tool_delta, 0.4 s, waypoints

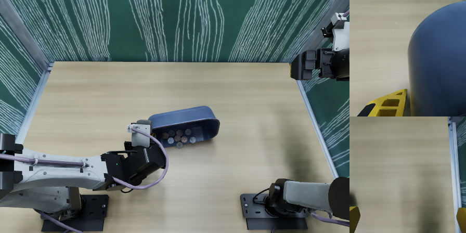R 362 399 362, 1 86 52, 100 0 -2, 94. L -86 640 297, 13 46 88, 99 -7 -11, 5. Camera 723, 0 87 50, 100 -1 0

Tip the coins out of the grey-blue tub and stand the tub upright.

R500500500 L527436547521518504495
